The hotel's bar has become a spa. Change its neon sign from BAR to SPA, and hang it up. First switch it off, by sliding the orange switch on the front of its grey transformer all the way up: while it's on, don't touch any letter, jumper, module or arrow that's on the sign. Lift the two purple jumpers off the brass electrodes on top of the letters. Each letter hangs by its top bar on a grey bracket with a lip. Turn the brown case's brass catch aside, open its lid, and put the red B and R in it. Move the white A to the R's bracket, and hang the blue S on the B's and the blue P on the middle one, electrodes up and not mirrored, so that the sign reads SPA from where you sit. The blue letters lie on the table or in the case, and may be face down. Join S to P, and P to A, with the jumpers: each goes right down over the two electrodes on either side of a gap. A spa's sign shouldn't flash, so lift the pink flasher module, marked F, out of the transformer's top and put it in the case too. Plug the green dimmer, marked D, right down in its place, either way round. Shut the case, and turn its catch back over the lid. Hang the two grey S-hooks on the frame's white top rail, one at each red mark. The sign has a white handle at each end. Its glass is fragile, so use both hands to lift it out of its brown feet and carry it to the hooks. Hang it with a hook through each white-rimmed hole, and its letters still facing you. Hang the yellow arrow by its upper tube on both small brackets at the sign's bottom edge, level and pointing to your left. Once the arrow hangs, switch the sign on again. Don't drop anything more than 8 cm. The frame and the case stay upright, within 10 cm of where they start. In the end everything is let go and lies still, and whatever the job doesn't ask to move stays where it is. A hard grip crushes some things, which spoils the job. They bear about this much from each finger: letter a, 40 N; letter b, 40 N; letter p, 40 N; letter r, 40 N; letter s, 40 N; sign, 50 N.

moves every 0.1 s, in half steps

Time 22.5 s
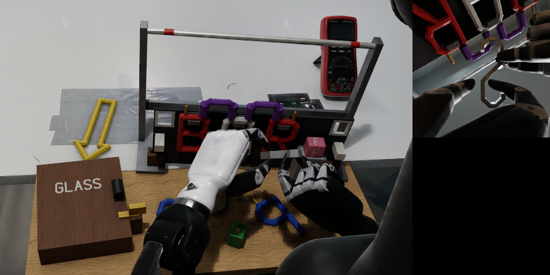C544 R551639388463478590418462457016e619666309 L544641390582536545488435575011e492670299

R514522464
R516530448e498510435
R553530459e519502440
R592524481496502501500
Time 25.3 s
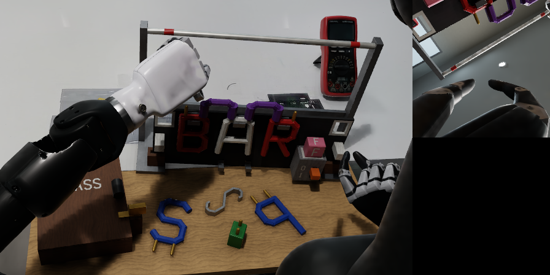C544 R571631383463479591418462458016e632663302 L506619412507533594588453510011e441632324

L467474533538496558492
L471474534538496556492
L476478529533496549493
L480484525528496543493e486452514
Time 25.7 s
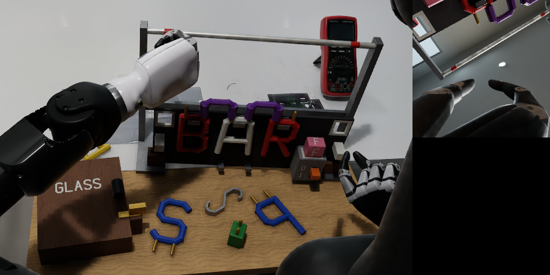C544 R571631383463479591418462458016e632663302 L501616418495509599599486506011e438624327

L487486518522498532493e488458512
L490488515515500522493
L495490507508500511493
L495494503
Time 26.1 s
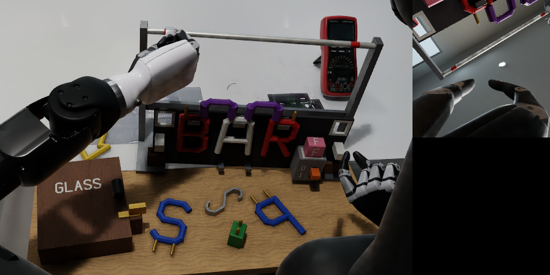C544 R571631383463479591418462458016e632663302 L500615420494500600600498506011e437619328

L498494502
L496496501
L496496501
L498496502
L498496500
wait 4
L503502505498502502493
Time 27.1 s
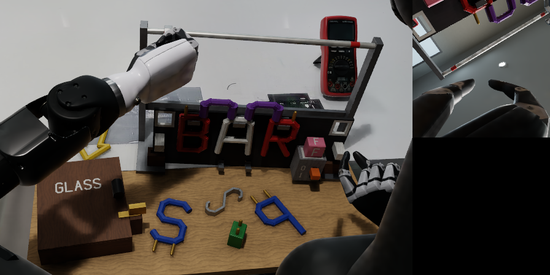C544 R571631383463479591418462458016e632663302 L500614420494500600600499506011e437618328

L504502511497502504493
L504502515497502506493
L506504515
L506502515
